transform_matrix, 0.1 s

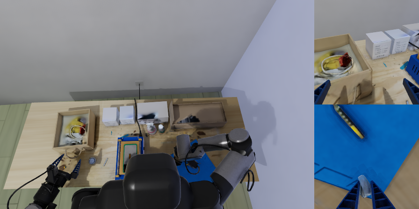R 227 -181 46, 0 0 -100, -80 61 0, 14. L 242 421 196, 91 -34 -25, -34 -94 3, 101. Camera 32 -46 1205, 45 -3 -89, -7 -100 -1
right matrix: -0.606 -0.795 -0.002 0.227 -0.795 0.606 -0.001 -0.181 0.002 0.001 -1.000 0.046; gripper: 0.014
left matrix: 0.248 -0.341 0.907 0.242 -0.063 -0.940 -0.336 0.421 0.967 0.027 -0.255 0.196; gripper: 0.101

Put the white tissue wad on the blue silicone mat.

right matrix: -0.654 -0.757 -0.002 0.238 -0.757 0.654 0.000 -0.198 0.002 0.001 -1.000 0.044; gripper: 0.007
